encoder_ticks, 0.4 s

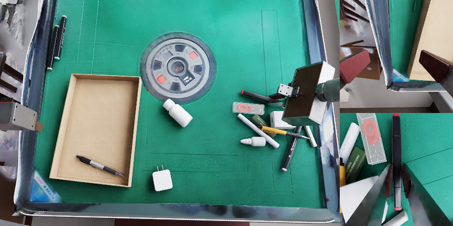R joints 145 -66 -130 -61 65 84 -51, 575 -254 17, 14 40 -91, 94 -33 0, 14. L joints -114 -87 104 -109 -11 132 -19, 467 424 111, 0 1 -100, 0 -100 -1, 84. Camera 350 26 763, 24 3 -97, 2 -100 -2
3700,1297,566,1348,2792,3005,1472,14,745,1054,3237,812,1924,3546,1831,84

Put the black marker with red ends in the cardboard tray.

3727,1295,579,1273,2790,3072,1548,0,745,1054,3237,812,1924,3546,1831,84
